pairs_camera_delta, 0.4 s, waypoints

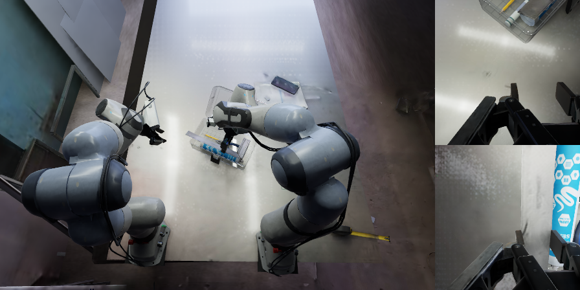R 36 15 1201, -22 70 68, 36 -59 72, 37. L -259 -41 1187, 46 28 84, 30 85 -44, 50. Camera 1214, 1 -46 -89

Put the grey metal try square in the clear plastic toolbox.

R: position x=+19 y=+20 z=+47 rotation rx=-0.3 ry=-0.9 rz=-0.3 grip=-37 | L: position x=+0 y=+0 z=+0 grip=-1
